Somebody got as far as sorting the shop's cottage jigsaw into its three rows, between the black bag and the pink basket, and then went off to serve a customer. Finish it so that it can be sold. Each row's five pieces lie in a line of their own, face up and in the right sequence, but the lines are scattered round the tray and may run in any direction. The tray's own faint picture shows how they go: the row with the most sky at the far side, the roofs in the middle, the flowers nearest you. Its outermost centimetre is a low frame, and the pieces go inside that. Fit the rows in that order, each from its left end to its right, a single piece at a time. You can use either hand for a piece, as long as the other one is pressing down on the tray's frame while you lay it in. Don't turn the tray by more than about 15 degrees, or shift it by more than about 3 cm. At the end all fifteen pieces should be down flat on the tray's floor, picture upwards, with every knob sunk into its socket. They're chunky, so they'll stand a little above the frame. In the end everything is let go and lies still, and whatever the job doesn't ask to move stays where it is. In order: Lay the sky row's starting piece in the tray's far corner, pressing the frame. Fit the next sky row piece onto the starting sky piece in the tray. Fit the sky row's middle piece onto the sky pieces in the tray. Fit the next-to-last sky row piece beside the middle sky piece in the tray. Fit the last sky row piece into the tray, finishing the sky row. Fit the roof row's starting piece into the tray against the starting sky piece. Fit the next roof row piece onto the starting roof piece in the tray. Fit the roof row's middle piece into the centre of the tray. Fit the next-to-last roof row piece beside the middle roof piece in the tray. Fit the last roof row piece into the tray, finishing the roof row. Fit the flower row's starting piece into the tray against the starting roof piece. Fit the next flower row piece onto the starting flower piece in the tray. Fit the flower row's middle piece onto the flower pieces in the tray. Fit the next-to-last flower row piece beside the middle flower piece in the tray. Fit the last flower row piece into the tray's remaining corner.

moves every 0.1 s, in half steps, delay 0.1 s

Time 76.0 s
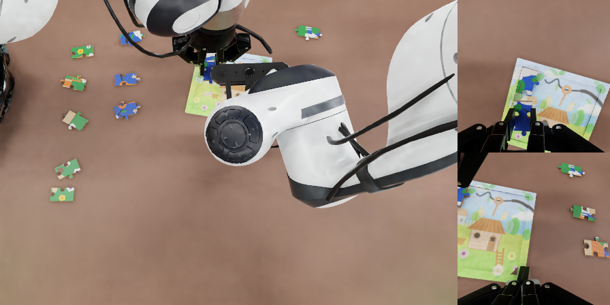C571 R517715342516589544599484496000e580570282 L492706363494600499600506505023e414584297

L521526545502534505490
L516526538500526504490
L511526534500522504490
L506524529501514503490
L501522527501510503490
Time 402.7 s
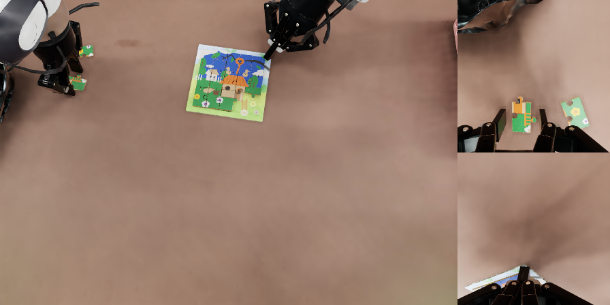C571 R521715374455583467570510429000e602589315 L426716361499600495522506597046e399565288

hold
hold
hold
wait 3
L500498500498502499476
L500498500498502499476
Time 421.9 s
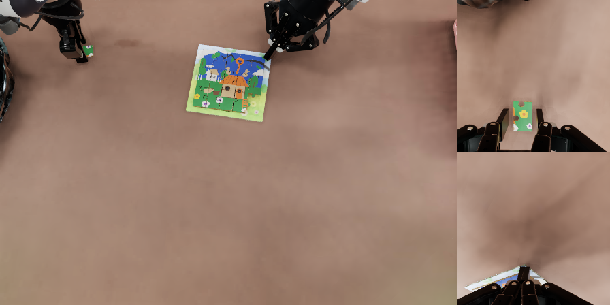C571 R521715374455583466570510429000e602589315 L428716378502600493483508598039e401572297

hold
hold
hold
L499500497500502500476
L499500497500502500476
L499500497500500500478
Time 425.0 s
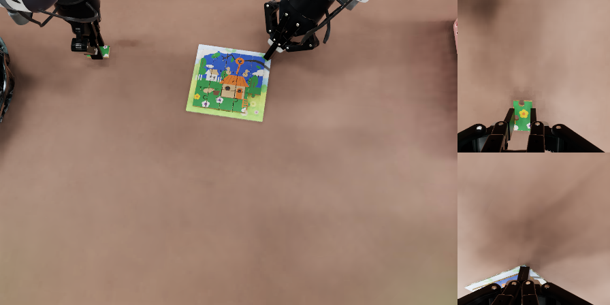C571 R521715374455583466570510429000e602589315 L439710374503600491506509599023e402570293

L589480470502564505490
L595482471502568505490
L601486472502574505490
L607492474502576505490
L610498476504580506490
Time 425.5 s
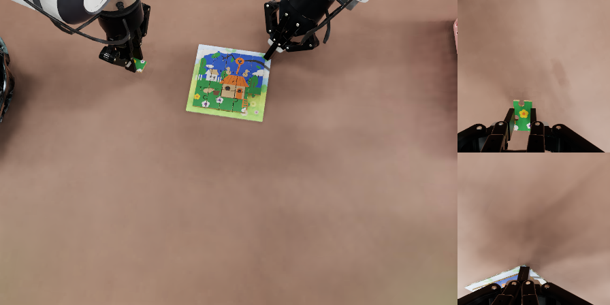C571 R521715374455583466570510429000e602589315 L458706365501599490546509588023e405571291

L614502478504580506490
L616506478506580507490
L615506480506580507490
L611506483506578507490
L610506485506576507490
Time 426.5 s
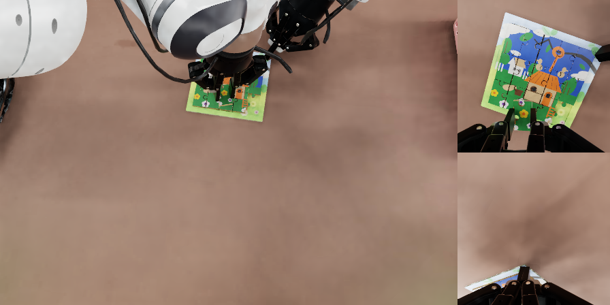C571 R521715374455583466570510429000e602589315 L500708350494600492599507513023e419585291

L562516504508542506490
L549516507508532506490
L540516509509526504490
L527514513509518504490
L517510515508514506490
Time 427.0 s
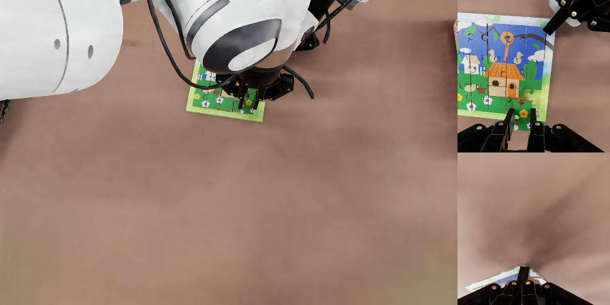C571 R521715374455583466570510429000e602589315 L510711347493600494599507490023e424593291

L510504516508510506490
L506500516508506506490
L503496517507504503490
L501496516507504503490
L500496515506502505490
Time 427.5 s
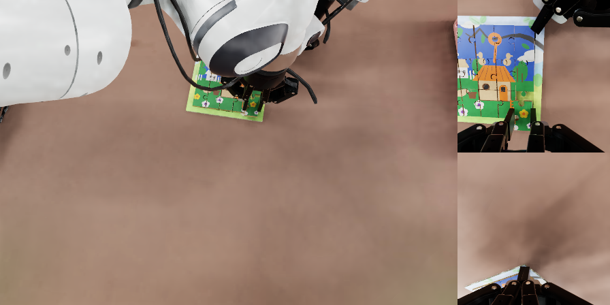C571 R521715375455583466570510429000e602589315 L512713347493600494599507486023e425595292

L500496515506502505490
L500496515508502506490
L501496516509502504490
L500498515509502504490
L500498515509502504490
L500498515509502504490
L500498515509502504490
L500498515509502504490
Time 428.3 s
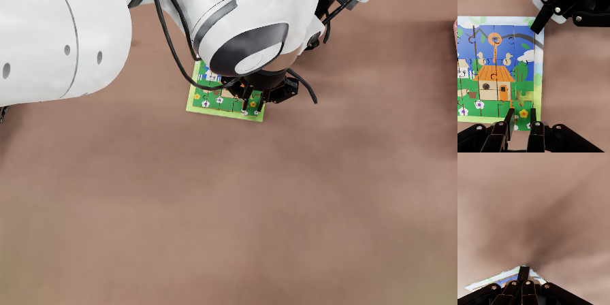C571 R521715375455583466570510429000e602589315 L512712347492600494599507486023e425595292

L503498512507500503490
L506498507
L505500503
hold
hold
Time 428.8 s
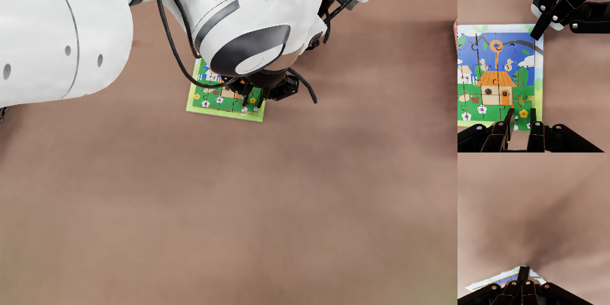C571 R521715375455583466570510429000e602589315 L512712349491600497598508484023e425596292

hold
hold
hold
hold
hold
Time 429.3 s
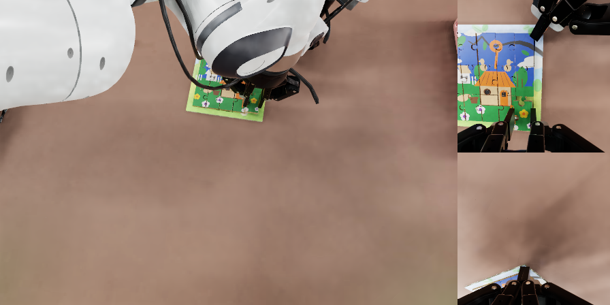C571 R521715375455583466570510429000e602589315 L512712349491600498599509486023e426596292

hold
L499500502
L499504502
L499506502
L501506503
L501506503
L501506503
L501504503
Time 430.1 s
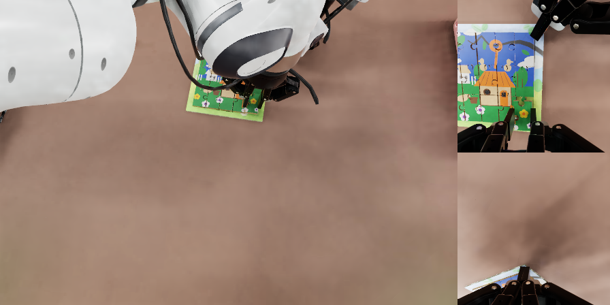C571 R521715375455583466570510429000e602589315 L512713349490599498599509486023e426597292

L501504503
L501502503
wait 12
L501502503
L501502503
L501504503
L502504501
L504504502
L504502502
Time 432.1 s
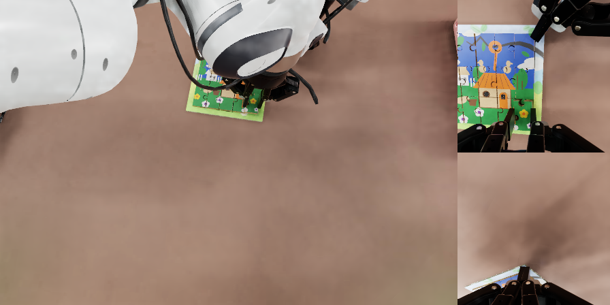C571 R521715375455583466570510429000e602589315 L512714349490599498599509486023e426597292

L504502502
hold
hold
L500504500
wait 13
L500502500
L500500500498502499490
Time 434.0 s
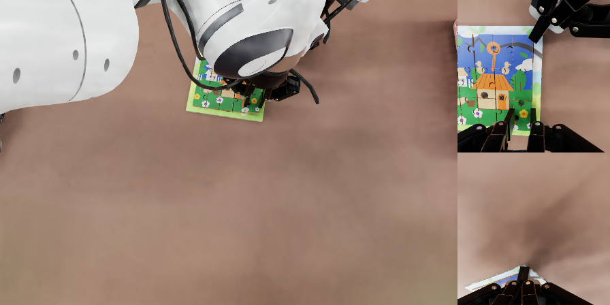C571 R521715375455583466570510429000e602589315 L512714350490600498599509486023e426598292

L503498499
L504496500
L503496499
L503496499
L503496499
L503496499
L503496499
L503496499
L503496499
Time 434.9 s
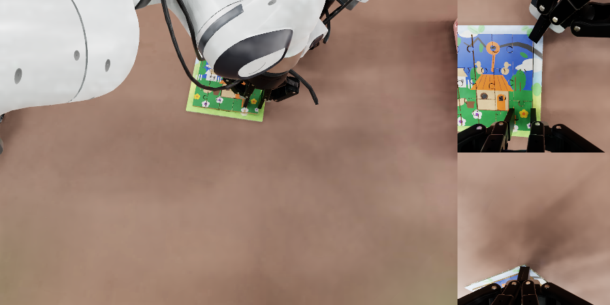C571 R521715375455583466570510429000e602589315 L512715350490600498599509486023e426598292

L503496499
L503496499
L503496499
L503496499
hold
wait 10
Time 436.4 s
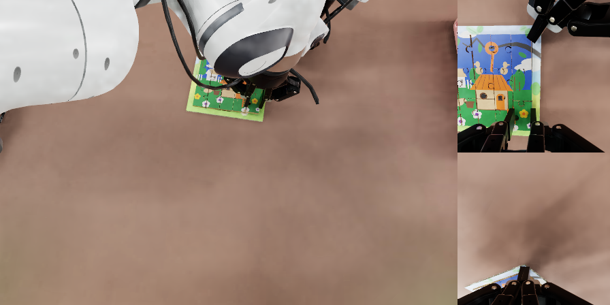C571 R521715375455583467570510429000e602589315 L513714350491600497598509485023e426598292

hold
L498500499
hold
L496500500
hold
L496502500
L496500500
L496500500
L496500500
L496500500
L496500500
L496500500
L496502500
L496500500
L496500500
L496500500
L496500500
L496500500
L496500500
hold
hold
hold
L500500500
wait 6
L500498500502500501514
L500498500502500501508
L500498500502500501508
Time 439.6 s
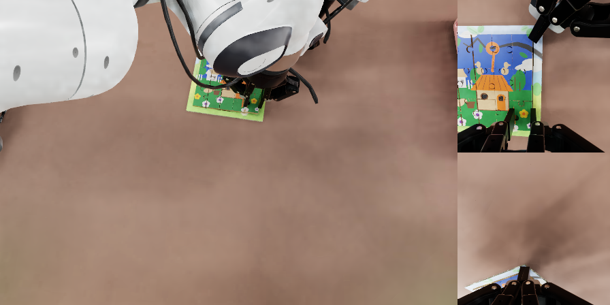C571 R521715375455583467570510429000e602589315 L512714350491600497598509485028e426598293

hold
hold
L500500496
L500500496
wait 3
R500492500 L498492499
R500486500 L498486499
R500474500 L496476500
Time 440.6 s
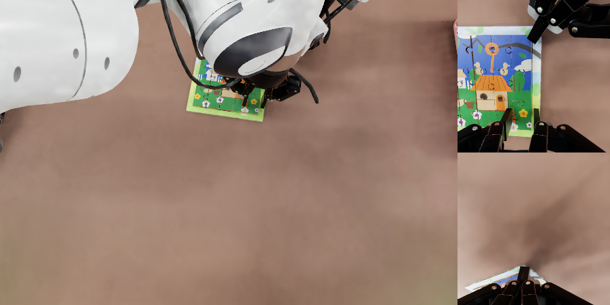C571 R521715375455583467570510429000e602589315 L513714350491600498598508485031e426598292

R500464500 L496468500
R500452500 L494466499
R500440500 L491466496
R500432500 L482460492
R500430500 L470452488
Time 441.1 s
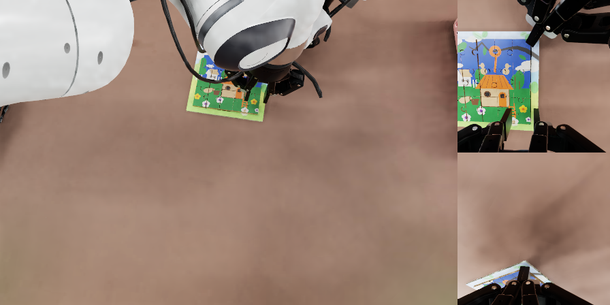C571 R521713375455583466570510430000e602588314 L514709350492600498599508485031e425595292

R512426499501502498500 L446436478499500502500
R521422497503502495500 L425420468
R547414498505504489500 L407414459501502498500
R570406497509504484500 L399412456
R588406494511504481500 L411440459
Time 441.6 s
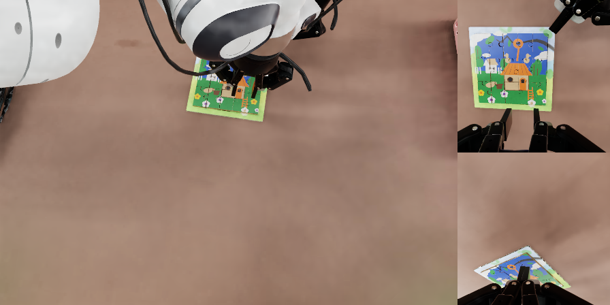C571 R523704376457584468571510430000e603582311 L506698347492600498599507485031e419583289

R596408492512502479500 L426466466501502498500
R580432488510502483500 L453490478
R563456487509504486500 L476504489
R538474489504504491500 L493506497
R520482494503504495500 L502504501
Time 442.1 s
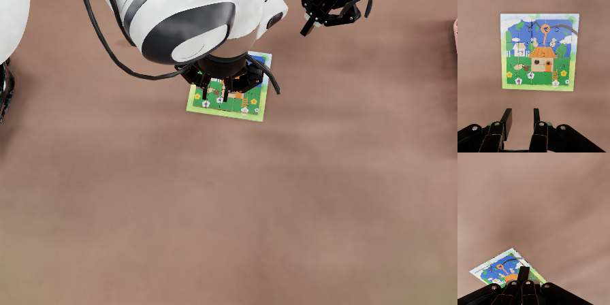C571 R537695375465590474572507431000e606572302 L495691342493600498599506486031e410571284

R508484502 L504500502
R504482506 L505500503
R503480508 L505500503
R503478508 L505500503
R503478508 L505500503
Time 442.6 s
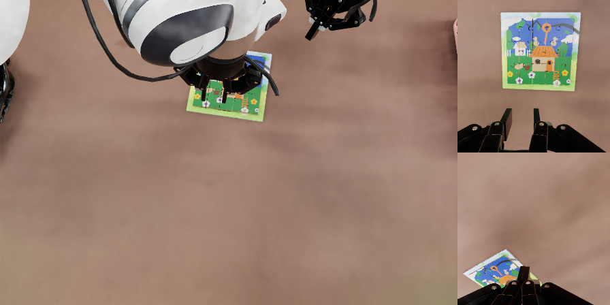C571 R538695374467590473572506431000e606571301 L494692342493600498599506486031e410571284

R501480507 L505500503
R502482505 L504500502
R502482505
R502484505
R502484505
R502484505
R502484505
R502484505
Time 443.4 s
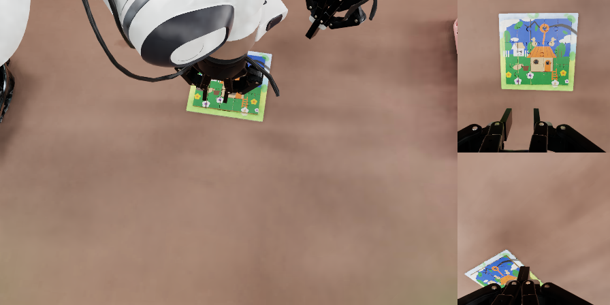C571 R538695374467591474572506431000e606570301 L495692342494600498599506485031e410571284

R501484503
R500488500
R501492498
hold
hold
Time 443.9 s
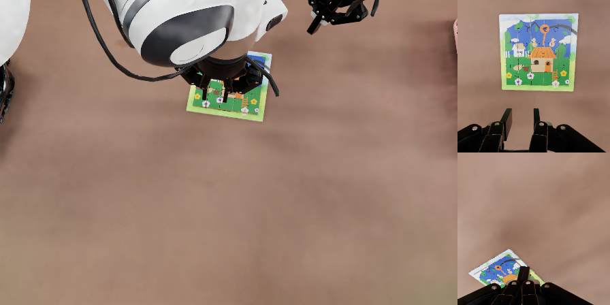C571 R539693375467591475571507430000e607570300 L495692342493600498599506484031e410571284

hold
hold
R498500499500500500540 L502500501500500500540
R498500499500500500540 L502500501500498500540
R498500499500500500540 L502500501500498500540
R498500499500500500540 L502500501500498500540
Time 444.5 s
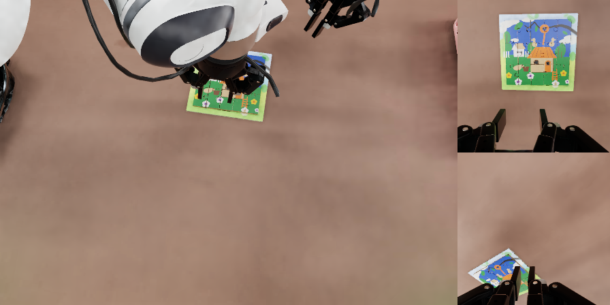C571 R539692375467591475571507430020e607569300 L495692342493600499599506484053e410571284

R500500500500500500540 L502500501500498500531
R500500500500500500540 L502500501500498500517
R500500500500500500538 L502500501500498500505
R500500500500500500526
R500500500500500500513
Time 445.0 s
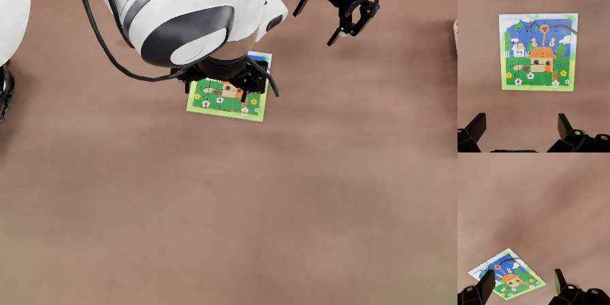C571 R539692375467591475571507430084e607569300 L495692342493600499599506484090e410571284

hold
hold
hold
hold
hold
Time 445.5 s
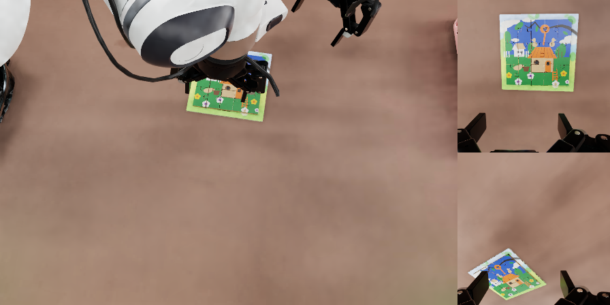C571 R539692375467591475571507430090e607569300 L495692342493600499599506485090e410571284

hold
hold
hold
hold
hold
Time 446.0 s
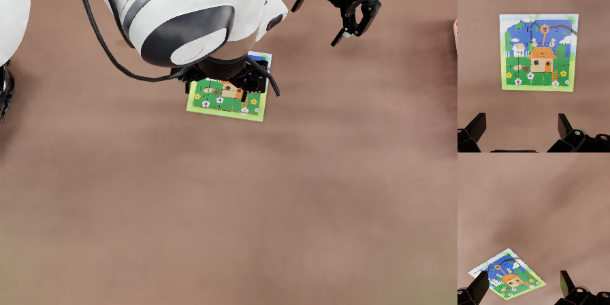C571 R539692375467591475571507430090e607569300 L495691342493600499599506485090e410571284

hold
hold
hold
hold
hold
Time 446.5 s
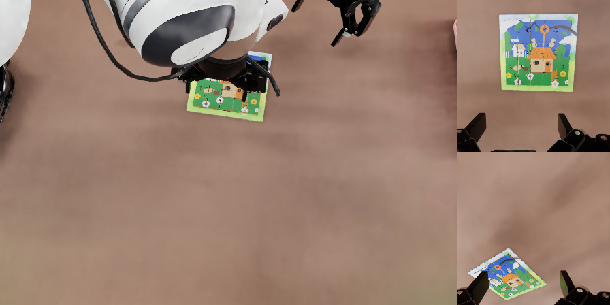C571 R539692375467591475571507430090e607569300 L495691342493600499599506485090e410571284

hold
hold
hold
hold
hold
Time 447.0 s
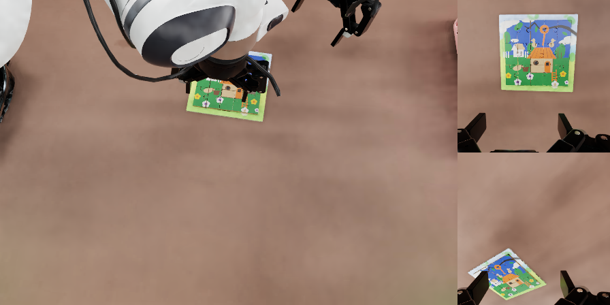C571 R539693375467591475571507430090e607569300 L495692342493600499599506485090e410571284

done
